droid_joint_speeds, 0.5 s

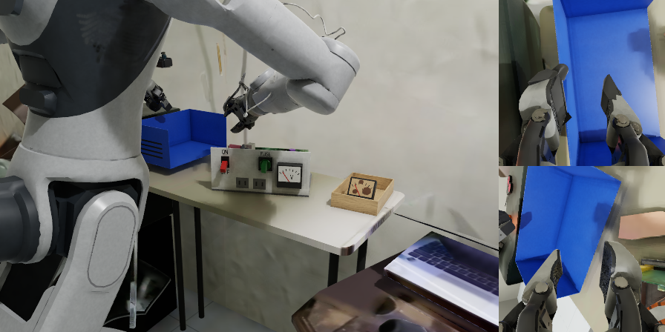R joints -32 -57 12 -86 20 6 21, 460 61 156, 32 82 -47, 32 -56 -76, 39. L joints -106 17 128 -127 21 41 -29, 408 296 179, 68 -3 -73, -7 -100 -2, 30. Camera -517 -756 445, 75 58 -32, 61 -79 0

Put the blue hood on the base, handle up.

[0.00, -0.01, 0.00, 0.01, 0.00, 0.00, 0.00, 0.68, 0.16, -0.10, -0.10, -0.01, -0.18, 0.03, 0.21, 0.75]
